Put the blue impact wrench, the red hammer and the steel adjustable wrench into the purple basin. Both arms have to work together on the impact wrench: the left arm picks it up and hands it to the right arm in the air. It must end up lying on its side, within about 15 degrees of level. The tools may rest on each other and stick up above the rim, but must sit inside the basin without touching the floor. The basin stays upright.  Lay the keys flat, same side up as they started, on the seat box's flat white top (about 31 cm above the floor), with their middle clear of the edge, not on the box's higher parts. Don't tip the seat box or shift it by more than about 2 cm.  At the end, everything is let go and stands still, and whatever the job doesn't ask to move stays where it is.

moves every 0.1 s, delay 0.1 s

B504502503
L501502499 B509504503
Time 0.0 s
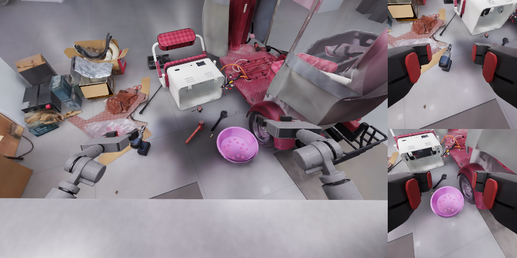C556 R604679389503564577600499497106e609628238 L397709383501569572600498501106e390630234 E500556

L501502499 B514506504
B517508504
B518509504
B519509504
B519509505
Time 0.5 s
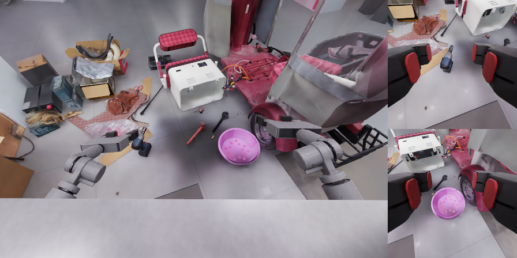C555 R603682396503564577600499497106e609631245 L396712390501569572600498501106e389633241 E500556

B519509505
B519508505
B518508504
B518508504
B518509504
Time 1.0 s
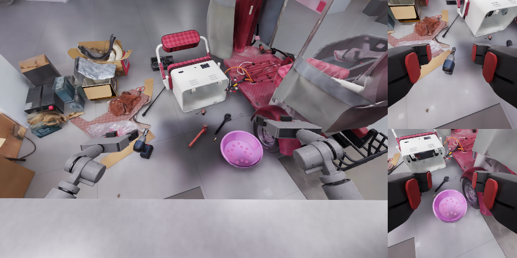C555 R605681395503564577600499498106e611630244 L398710388500569572600498501106e392632239 E500556

B519509504
B519509505
B519509505
B519509505
B519509504
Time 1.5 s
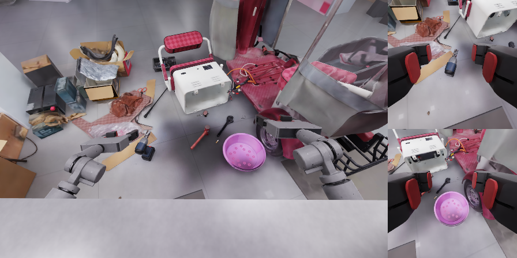C555 R604684392503564577600499497106e610633241 L397714386501569572600498501106e390635237 E500556

B519508504
B519508504
B518508505
B518509505
B518509505
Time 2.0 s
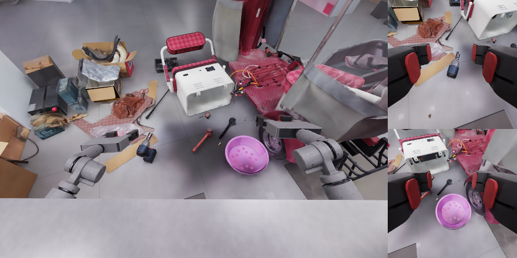C555 R606681397503564577600499497106e612630246 L399711392501569572600498501106e392632242 E500556

B518509504
B519509504
B519508504
B519508504
B519508504
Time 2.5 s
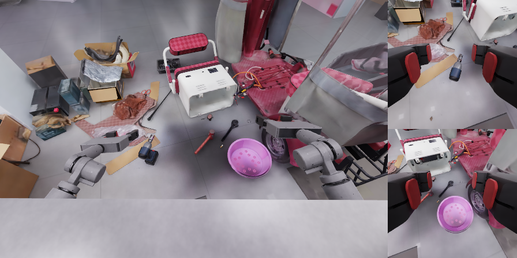C555 R605684397503564577600499497106e612633246 L398713390501569572600498501106e392635240 E500556

B519509505
B519509505
B519509505
B519509504
B518509504
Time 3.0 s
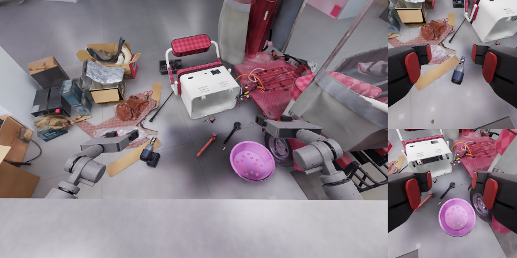C555 R604683393504564577600499497106e610632242 L397712388501569572600498500106e390634238 E500556

B518509504
B518508504
B519508505
B519508505
B519509505
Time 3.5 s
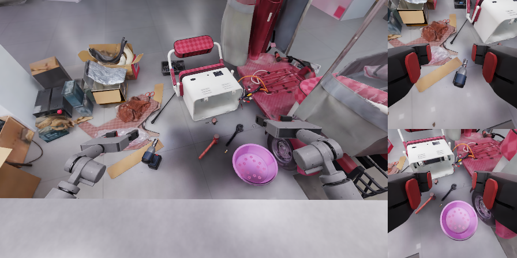C556 R605684393503564577600499497106e611633242 L398713387501569572600498501106e391635238 E500556

B519509505
B519509504
B519509504
B518508504
B518508504
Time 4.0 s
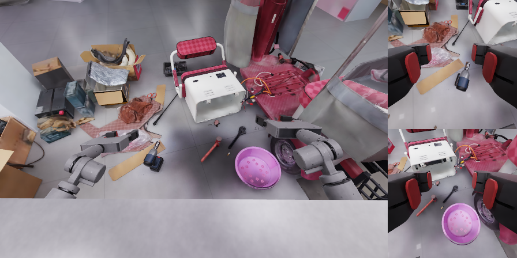C555 R609685395502564577600499498106e617634245 L402714387500569572600498502106e397635237 E500556

B518508504
B519509505
B519509505
B519509505
B519509504
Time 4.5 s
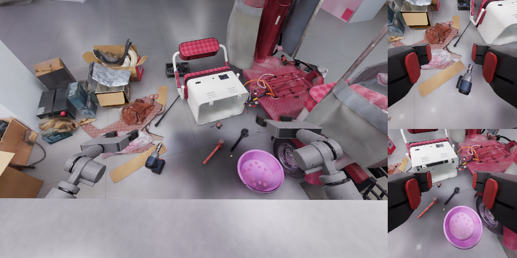C555 R604680397503564577600499497106e610628246 L397709391501569572600498501106e390630242 E500556

B519508504
B519508504
B519508504
B518509505
B518509505
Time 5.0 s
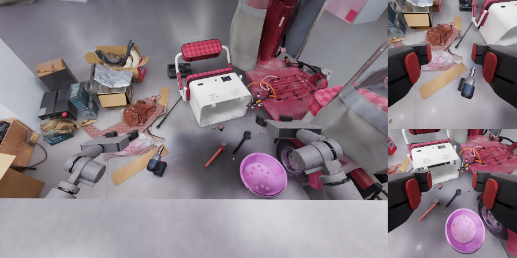C555 R606684395503564577600499498106e613632245 L399713388500569572600498502106e394634238 E500556

B518509505
B519509504
B519508504
B519508504
B519508505
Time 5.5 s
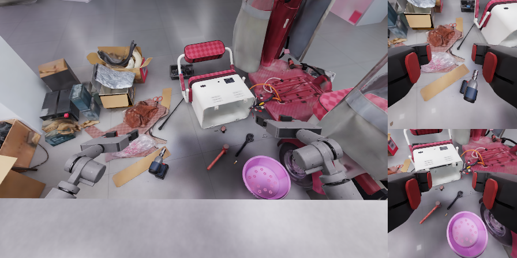C556 R606679394503564577600499498106e613628243 L399709386500569572600498501106e393630237 E500556

B519509505
B519509505
B519509504
B519509504
B518508504
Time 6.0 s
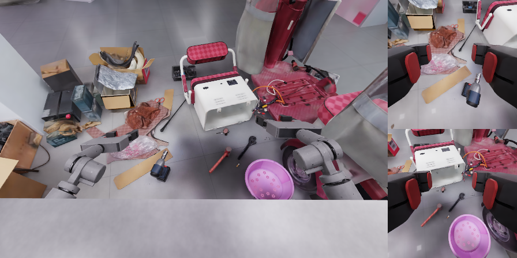C555 R603681394502564577600499498106e610630243 L396711386500569572600498502106e390632237 E500556

B518508504
B518508504
B519508505
B519509505
B519509504
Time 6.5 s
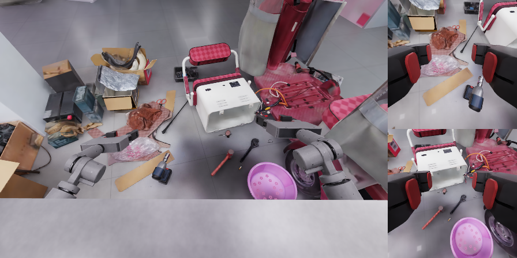C555 R603679398503564577600499497106e609628247 L396709392501569572600498501106e389630242 E500556

B519509504
B519509505
B519508505
B519508505
B519508504
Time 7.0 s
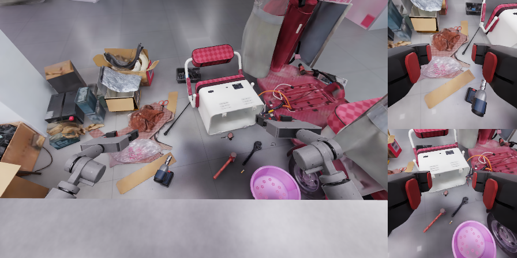C555 R602684393503564577600499497106e608633243 L395714388501569572600498501106e388635238 E500556

B518508504
B518509504
B518509504
B519509505
B519509505
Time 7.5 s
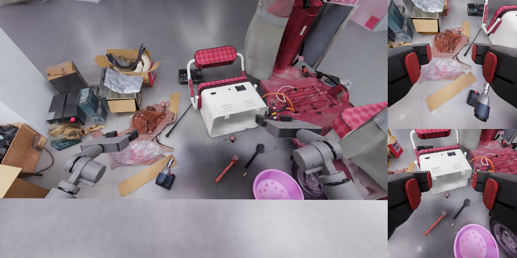C555 R604682397503564577600499497106e610630246 L397711391501569572600498501106e390632242 E500556

B519508505
B519508504
B519508504
B519508504
B519509504
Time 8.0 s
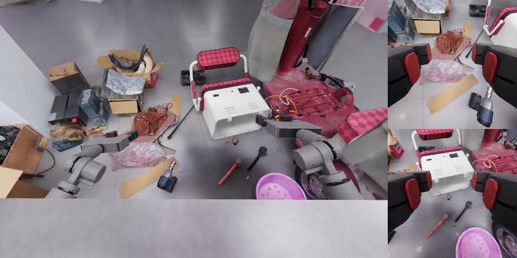C555 R604682394503564577600499497106e610630243 L397711388501569572600498501106e390632239 E500556

B519509505
B518509505
B518509505
B518508505
B519508504
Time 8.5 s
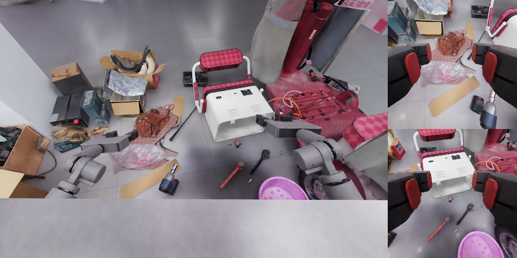C555 R601681395503564577600499497106e607630244 L394710390501569572600498500106e387632241 E500556

B519508504
B519508504
B519509504
B519509504
B519509505
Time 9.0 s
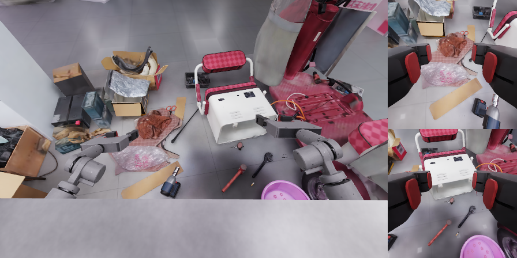C555 R604678397503564577600499497106e611627246 L397707390501569572600498501106e391629241 E500556

B519508505
B514506503
B509504502
B505502502
hold
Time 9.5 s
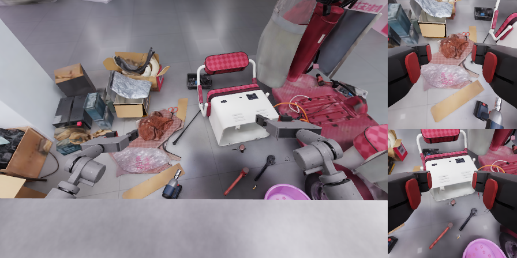C555 R607682393504564577600499496106e612630242 L400711389501569572600498500106e392632239 E500556

hold
hold
hold
R497500497499501500500 L505498496499504500500
R494500494498502500500 L509497492498508500500
R489500490496504500500e501498508 L514496485497515501500
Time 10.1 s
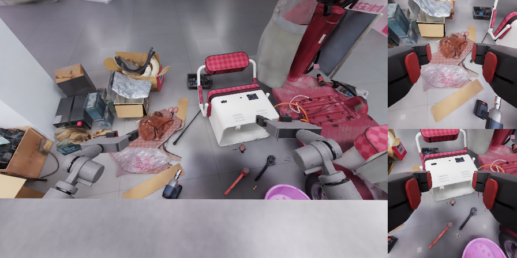C555 R607682392505565576600498495106e611630243 L401710388504569572600498497106e387631240 E500556

R486500487495506500500e499498512 L519495480495521501500
R483500484493508501500 L521494478494526501500
R480500481491511501500 L521494478493529502500
R476498481490512502500 L520493480494530503500
R477498480489513503500e468488536 L518493482494530504500
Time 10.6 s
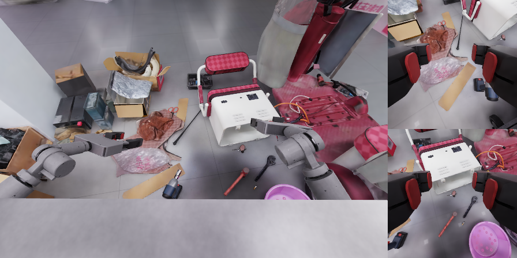C555 R598682384514574566598499481106e602629252 L412708377530577557589498454106e357618249 E500556

R478498480488514503500e474484540 L516493483495529504500
R479499481488514503500 L516491485495529504500
R479498483489514505500 L517491485495529504500
R480498484490514506500e482477536 L518490486496529505500
R481498483489514506500e490475536 L519492486497529505500
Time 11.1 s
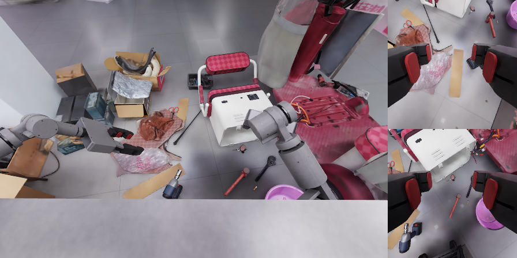C555 R586682374522587544590499457106e586620270 L420705368546584527552499415106e346597274 E500556

R482499483489514506500 L518492487498529505500
R481498485490514506500 L518492487499530506500
R480498485490514507500 L518492487499530507500
R481498485491514508500e501476526 L517493487500530507500
R482499485491514508500e508478524 L517493487501530506500
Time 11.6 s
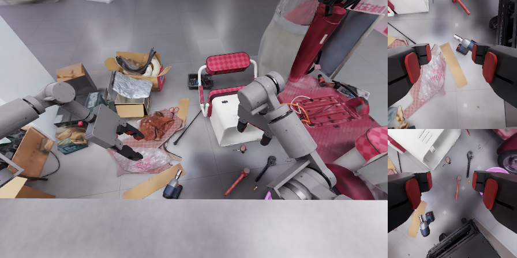C555 R577682366519596521576499435106e580607285 L429702360543590499500499400106e362589295 E500556

R484500484491514509500 L516494486501530506500
R483499485492514510500 L517493486502530506500
R482499484493514510500 L517493486503530506500
R482499484493514510500 L516494486504530506500
R482500484493514510500e516496508 L515495486504530506500
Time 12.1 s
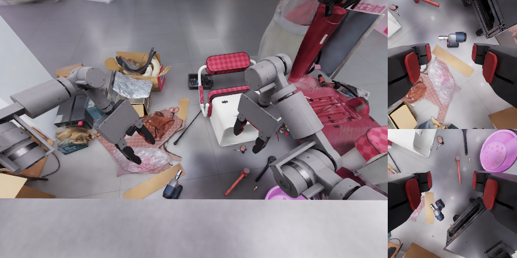C555 R568682357506600504556500417106e582599293 L437700352527595483448500415106e382583307 E500556

R482500484494514511500e519500505 L515495486504530505500
R483500482494513511500 L516494486505529504500e523511499
R482500482495514511500 L516495484506529504500e519518495
R480500482496514512500 L516496483507530504500
R480500481496514512500e516519488 L517496483506530503500
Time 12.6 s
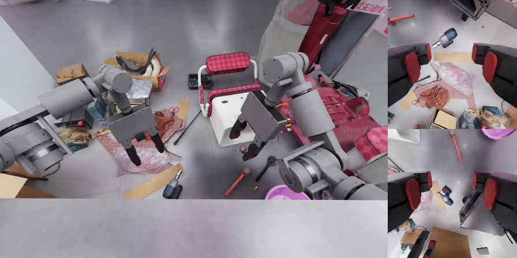C555 R559682349487599495536500407106e587600294 L444697345511598482414500449106e393585309 E500556

R479501479496514512500e517522484 L518495482506530502500
R479501477497514512500 L518494482507530501500e513524489
R479501478498513511500 L519494480507530500500e513529485
R479501479498511510500 L520495479507529500500
R481501481499509508500e507520476 L521494479506527500500
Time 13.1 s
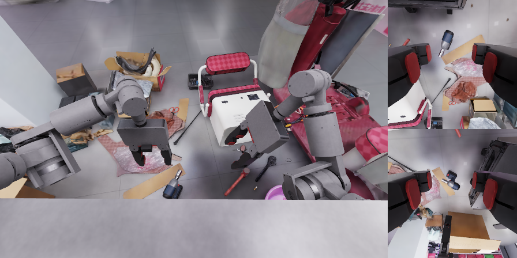C555 R547682338463593497509500400106e592613283 L455694335500600493400500508106e399594305 E500556

R484501484500507506500e510517478 L521494479505524499500e511518489
R489501488500504504500 L516495484504517499500e512521486
R492501491500503502500 L511497488502511499500
R496500496 L505499494501506500500
Re508501499 L501500498e504505496
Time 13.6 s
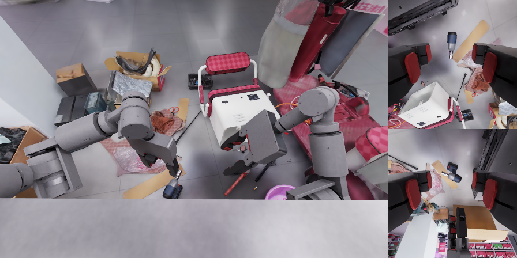C555 R541682332455589500500500400106e593620274 L463691326500600500408500540106e403601300 E500556

Re509500501 Le503505496
hold
R500507500e501507500 L500507500e499507500
R500514500e500514500 L500514500e499514500
R500518500e501518500 L500518500e500519499
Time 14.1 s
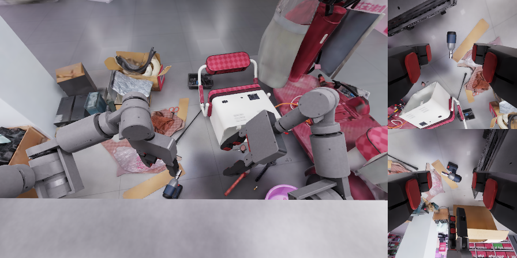C555 R541684332455589500500500400106e595622274 L463693326499600501409499541106e404603299 E500556

R500518499e501518500 L500518500e500519499
R500518499e501518500 L500518500e499519499
R500518500e501518500 L500518500e499518499
R500518500e501518500 L500518500e499519499
R500518500e501518500 L500518500e499519499
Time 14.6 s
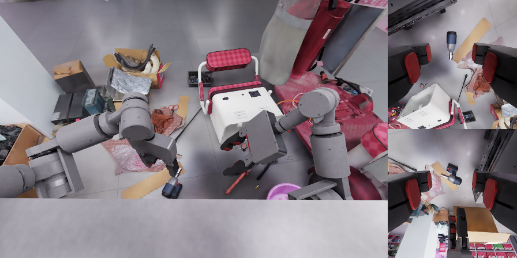C556 R538684333455589500500500400106e593622275 L461693326499600500408499540106e402604299 E500556

R500518500e501518500 L500518500e499518500
R500518500e501518500 L500518500e499518500
R500518500e501518500 L500518500e499519499
R500518500e500518500 L500518500e500519499
R500518500e500518500 L500517500e499518499
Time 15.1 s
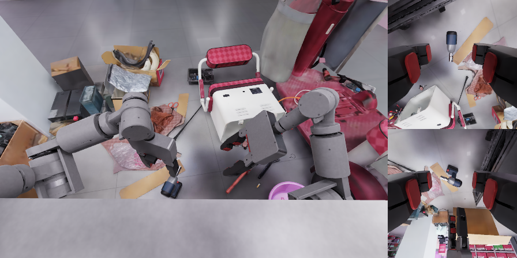C556 R540684333455589500500500400106e595622275 L463693326499600500408499540106e404603300 E500556

R500518500e500517500 L500517500e499518499
R500518500e501518500 L500518500e499519499
R500518500e501518501 L500518500e499519499
R500517500e500518500 L500518500e499519500
R500517500e500517500 L500518500e499518499
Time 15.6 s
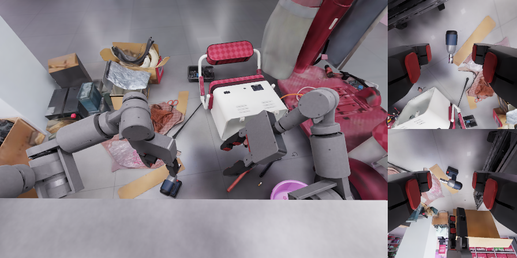C555 R541681335455589501498500400106e595619276 L464690330499600500409499542106e404600304 E500556

R500518500e500517500 L500518500e499518499
R500518500e500518500 L500518500e499518500
R500518500e500518501 L500518500e499519500
R500518500e501518501 L500518500e499519499
R500518500e501517500 L500518500e499519499
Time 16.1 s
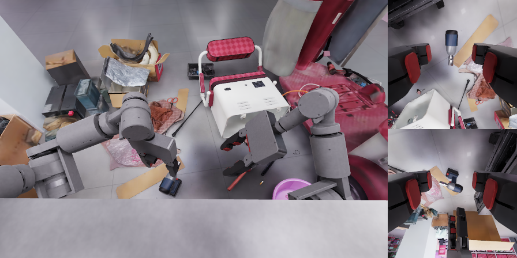C556 R537682334455589499501500400106e593620277 L460691327499600500408499539106e401601299 E500556

R500518500e500517500 L499518500e499518499
R500517500e500517501 L500518500e499518500
R500518500e500518501 L500518500e499518500
R500518500e500518500 L500518500e499519500
R500518500e500517501 L500518499e500519499
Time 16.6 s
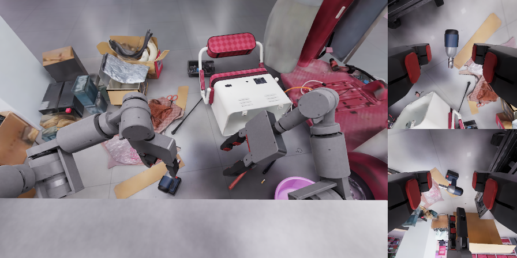C555 R536683336455589500500500400106e591621278 L459692330499600500409499540106e400603303 E500556

R500518500e500517500 L500518500e500519499
R500517500e500520502 L500517500e499519501
R500518500e500521503 L500518500e499520502
R500518500e500519501 L500518500e499519501
R500518500e500518501 L500518500e499519500
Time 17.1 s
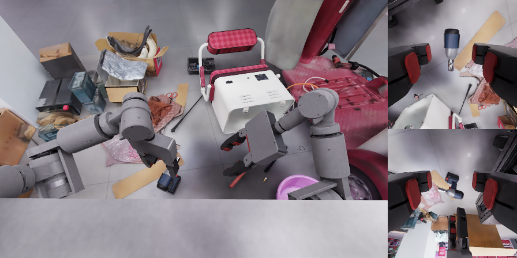C555 R541684333455590500501500400106e596622276 L464693326500600500408500540106e405603299 E500556

R500518500e501518501 L500518500e499519499
R500518500e501517500 L500518500e499519499
R500517500e500517500 L500518500e499518499
R500517500e500520502 L499518499e499519501
R500518500e500521503 L500518499e499521502
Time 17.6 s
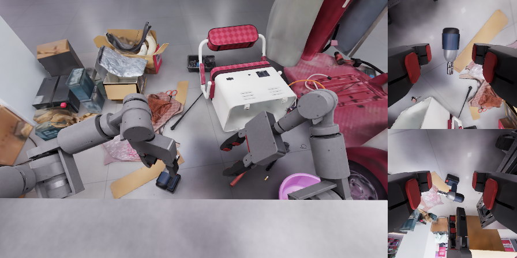C555 R541685333455589500499500400106e595622275 L464694327499600500409499541106e405604301 E500556

R500518500e500519501 L501518500e499519501
R500518500e500518501 L500518501e499518500
R500512500e500511501 L500512500e499512499
R500506500e500505501 L500506500e499507499
R500502500e500502501 L500502500e499504499
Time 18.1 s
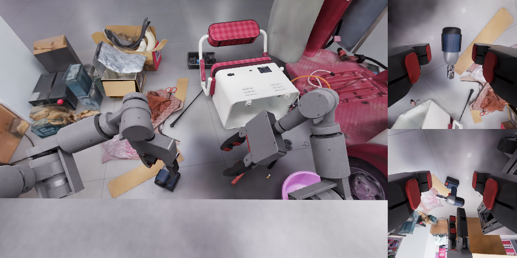C555 R539685333455589500500500400106e594623276 L462694327499600500409499541106e403605301 E500556

R500502500e500503501 L499502500e499504500
R500503500e500504501 L500503500e499504501
R500503500e500505502 L500503500e499504501
R500503500e500505502 L500503500e499505501
R500503500e500506503 L500503500e499506502
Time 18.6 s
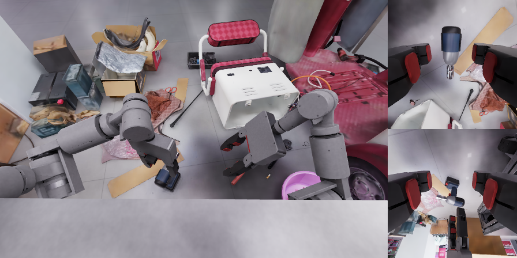C555 R539686333455589500500500400106e594623275 L462695327499600500409499540106e403605300 E500556

R500503500e501505502 L500504499e499505500
R500502500e501503501 L500503500e499504500
R500503500e500504501 L500503500e499504501
R500503500e500505502 L500503500e499504501
R500503500e500505502 L500503500e499505501
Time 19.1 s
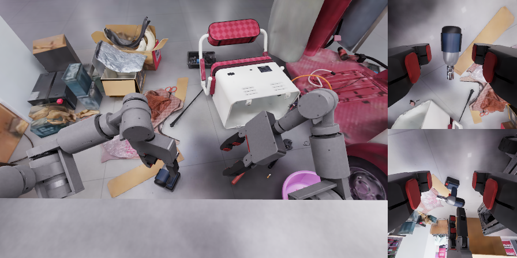C555 R541685333455589500500500400106e596623274 L464695326499600500409499541106e405605300 E500556

R500503500e500506503 L500503500e499505502
R500503500e500507503 L500502500e499506502
R500503500e500505502 L500503500e500505501
R500502500e500503501 L500503500e499503500
R500503500e500504501 L500503500e499504500
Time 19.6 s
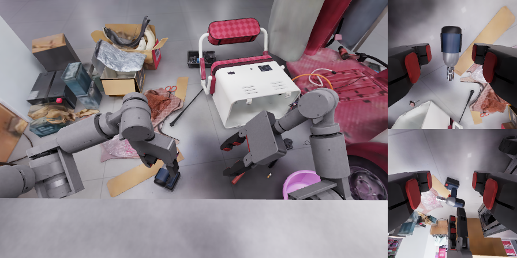C555 R533681332455589500500500400106e588618274 L456690325499600500409499540106e397600298 E500556

R500503500e500504501 L500503500e499505501
R500503500e500505502 L500503500e499505501
Re500505502 Le499504502
Re500504503 Le499504502
Re500502502 Le499503500
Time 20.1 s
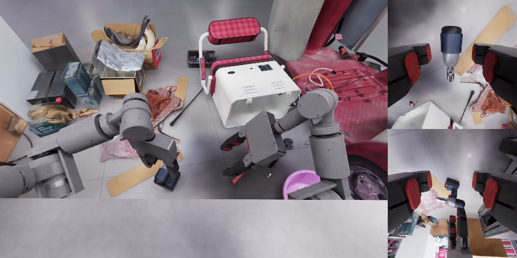C555 R533681332455589500500500400106e588619274 L456690325499600500409499541106e397601298 E500556

Re500500501 Le499501500
Re500500501 Le499501500
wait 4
L500501500
L500503499
L500503499e507513490
L500503500e510515487
L500504498500501500500
L500504499
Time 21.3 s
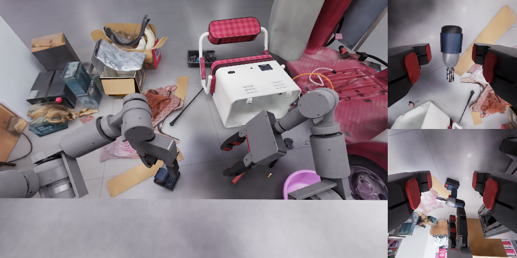C555 R533680332455589500500500400106e588618274 L456691325499600501408499540106e400603295 E500556

L500503500
L500503500e507509491
L500503499500501500500e508511490
L500504498
L500503499
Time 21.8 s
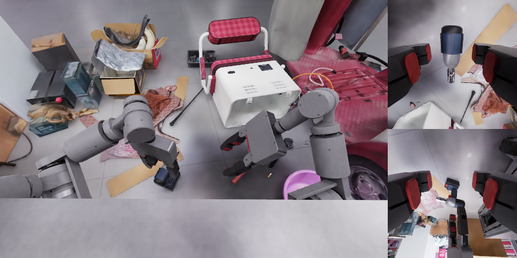C555 R533680332455589500500500400106e588618274 L456692325500600501409499541106e402606293 E500556

L500503500500501499500
L500504500
L500503499e506506494
L500502499e508506493
L500503499
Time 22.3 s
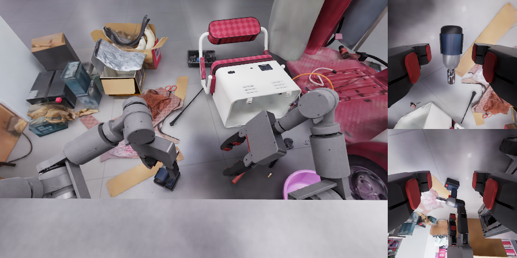C555 R533680332455589500500500400106e588618274 L456693325500600501409500542106e402608291 E500556

L500504500
L500504500499501500500
L500504499
L500503499
L500503500
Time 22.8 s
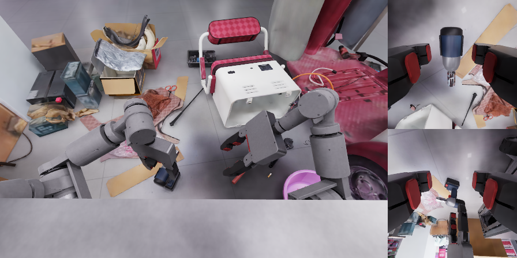C555 R533680332455589500500500400106e588618274 L456695324500600499410500543106e402609290 E500556

L500504500e504505495
L500504500e505505494
L500504499
L500504500
L500503500
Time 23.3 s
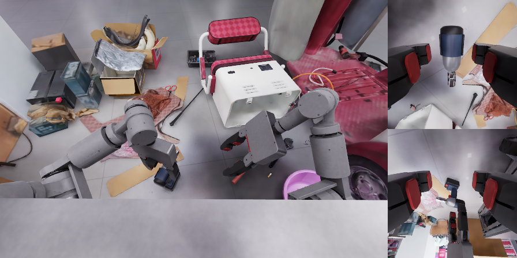C555 R533680332455589500500500400106e588618274 L456696324500600500410500543106e403610288 E500556

L500503500
L500504500
L500504500
L500504500
L500503500
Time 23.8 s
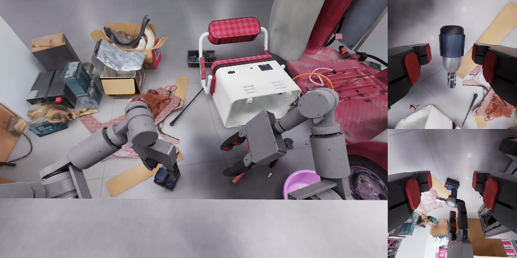C555 R533680332455589500500500400106e588618274 L456698324500600500410501543106e403611288 E500556

L500503500
L500504500
L500504500
L500504500
L500504500e504504495
